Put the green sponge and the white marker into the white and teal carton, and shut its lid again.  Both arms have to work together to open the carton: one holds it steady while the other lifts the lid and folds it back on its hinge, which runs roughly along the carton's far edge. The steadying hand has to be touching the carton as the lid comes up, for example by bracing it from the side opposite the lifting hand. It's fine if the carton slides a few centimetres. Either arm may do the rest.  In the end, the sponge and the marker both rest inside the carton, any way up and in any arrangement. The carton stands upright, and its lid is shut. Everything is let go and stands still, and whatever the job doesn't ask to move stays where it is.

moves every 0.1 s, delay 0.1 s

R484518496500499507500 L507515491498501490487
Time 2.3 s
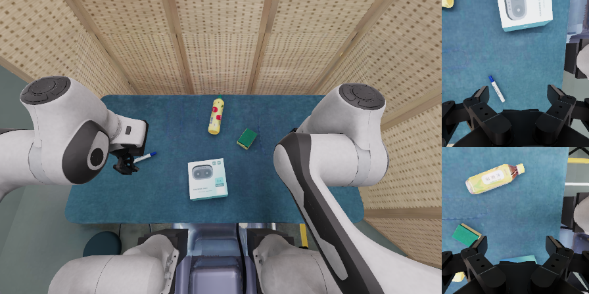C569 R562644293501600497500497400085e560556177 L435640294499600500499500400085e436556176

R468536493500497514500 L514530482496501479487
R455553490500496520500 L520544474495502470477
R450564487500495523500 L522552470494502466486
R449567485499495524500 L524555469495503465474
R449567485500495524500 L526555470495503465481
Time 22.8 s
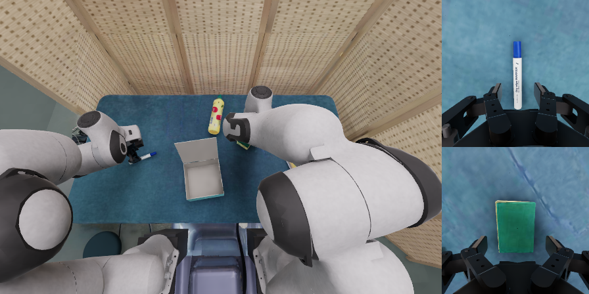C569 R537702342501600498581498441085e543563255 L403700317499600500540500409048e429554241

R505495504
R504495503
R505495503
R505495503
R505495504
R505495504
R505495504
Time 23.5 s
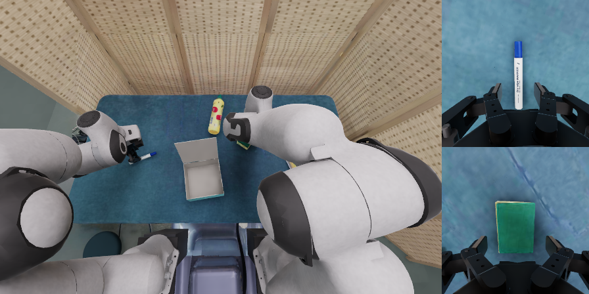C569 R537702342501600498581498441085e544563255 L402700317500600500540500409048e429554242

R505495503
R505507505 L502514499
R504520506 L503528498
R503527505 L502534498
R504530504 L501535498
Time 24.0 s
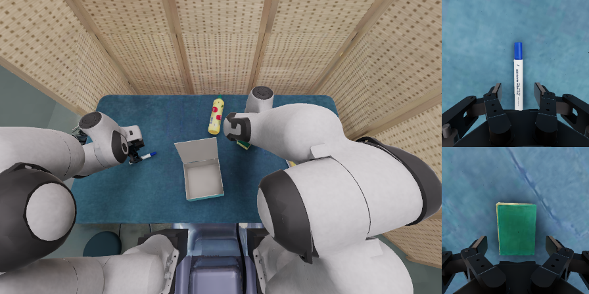C569 R537704343500600499581500441085e544564257 L403704317500600500540500409048e429556244

R504527505 L500529499
R504522506 L499522501
R503515507 L498514503
R503511506 L498510503
R503507506502499500460 L498506503501500500460
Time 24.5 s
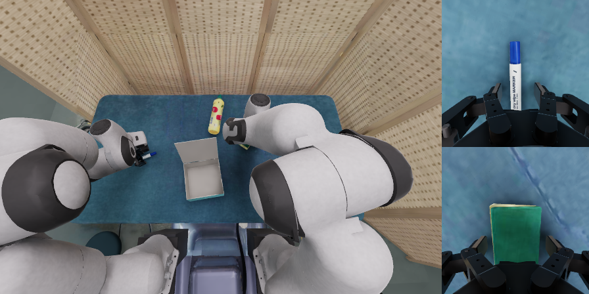C569 R537713342500600498581499441085e542568262 L404714316500600499540499409048e428560253

R503505505502499500460 L498504503501500500460
R503503505501499500460 L499503501501500500460
R503502505501500500460 L500504499500500500463
R503501505501500500460 L501504498500500500472
R504502504501500500460 L501505498500500501481
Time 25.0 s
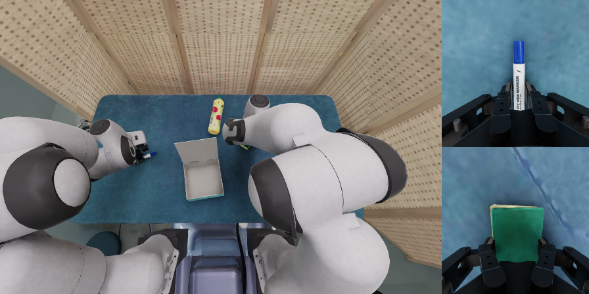C569 R537714343500600499581499441053e542569263 L403714317501600500541500409017e427560253

R504486503501500500460 L501488497500500501485
R504471502501500500460 L502472497500500501485
R505448497 L506448493500500501485
R508429489 L511425489
R512418476 L521413479500502500490
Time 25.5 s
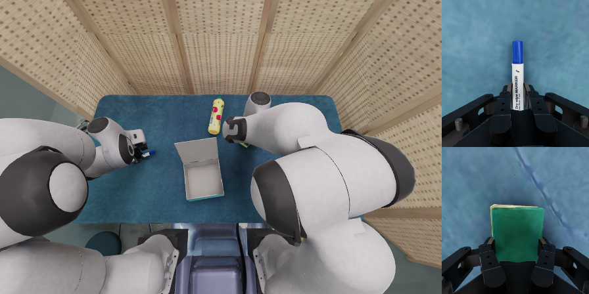C569 R537709345499600501582501442053e543566259 L403709318500600500540500408015e428558249

R514414463 L530409469500504500490
R518430441 L544426453500510500490
R521447425 L555445441500515500490
R524469411 L564468432500520500490
R525485405 L569484428500524500490
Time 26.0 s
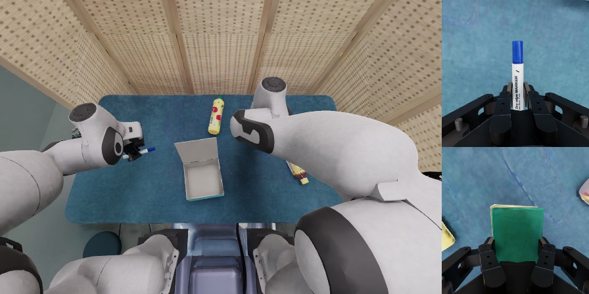C569 R541684335499600501582501443053e554554239 L414683311500600500528500404015e431549221

R525493403 L571493430500527501490
R525496404 L571496434500529501490
R519495430 L573496443500531501490
R511494455 L574495451501533501490
R505494477503501500490 L578495463501534500490
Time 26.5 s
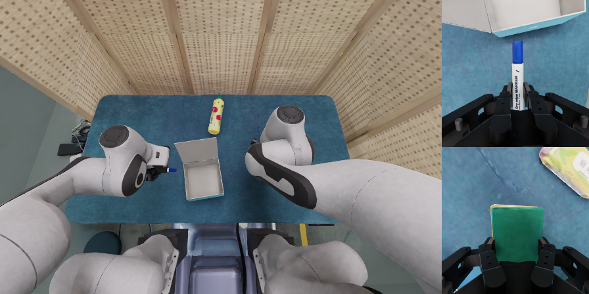C569 R549683307500600497582498443053e565548217 L441682292500600500493500400015e432549199

R503496489 L580496471500535499490
R504499493 L580498478499534499490
R504500494 L579500483499534500490
R504500494 L566509490499525500490
R504500494 L554519495498517500490
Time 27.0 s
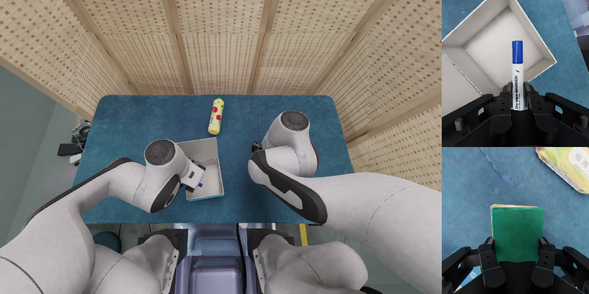C569 R549681304499600499582500443053e568548212 L471680284500600502452501412015e430550196

R504500494 L533520499498509500490
R504500494 L517517500498504500490
R503500495 L507511501
R502499496 L503505500
R502499498 L502501499
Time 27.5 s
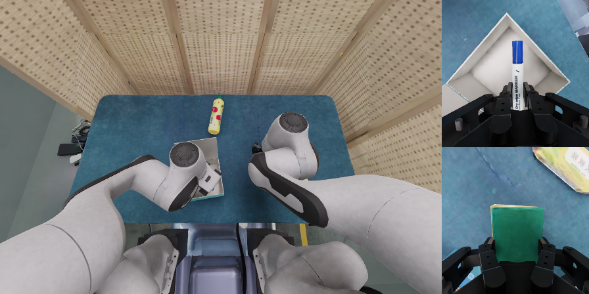C569 R549682303501600499582499443053e568548211 L481685284500600500442500418015e435548206

R502499499 L502500499
R502499500 L502500498
R502500501 L501500498
R502500501 L501501498
R502500501 L501501498
R502500501 L501501498
R502500501 L501501498
L501501498
L501501498
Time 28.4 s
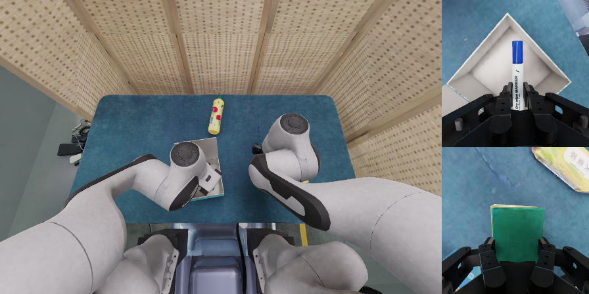C569 R549681302501600500582499442053e569548210 L481685284500600500442500418015e435548206

L501501498
L501501498
L500501498
L499501498
L499501499
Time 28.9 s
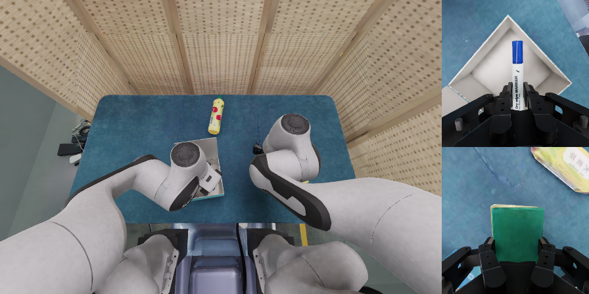C569 R550681303501600500581499442053e569548210 L482685284500600500442500419015e435548207

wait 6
L499519500
L499537502
L499554502
L499565503
L499560503
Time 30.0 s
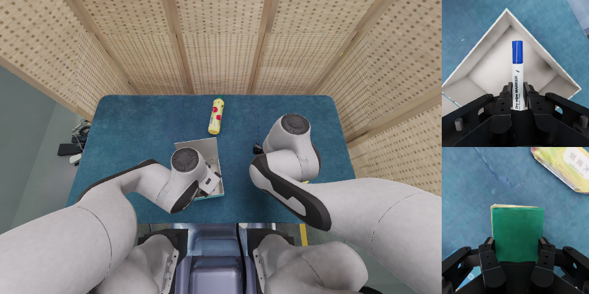C569 R550681303500600500581500442053e569548210 L482693284502600502442503418015e439548214

L500553504
L500540506
L502529509
L503520510
L503514509
